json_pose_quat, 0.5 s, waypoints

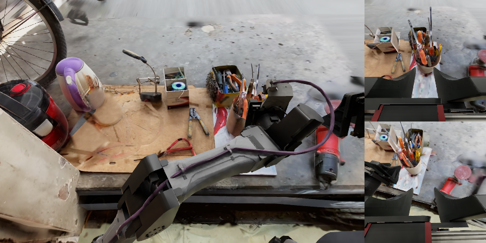R 305 -372 295, 83 24 -51, 26 -97 -3, 59. L 377 -211 223, 96 -4 -27, -3 -100 3, 50. Camera -8 3 700, 59 3 -80, 1 -100 -2
{"right": {"position": [0.305, -0.372, 0.295], "rotation": [0.077, -0.863, -0.106, -0.488], "gripper": 0.059}, "left": {"position": [0.377, -0.211, 0.223], "rotation": [0.022, 0.795, -0.001, 0.606], "gripper": 0.050}}

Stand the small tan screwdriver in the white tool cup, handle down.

{"right": {"gripper": 0.060}, "left": {"position": [0.370, -0.211, 0.244], "rotation": [0.035, 0.787, 0.008, 0.616]}}
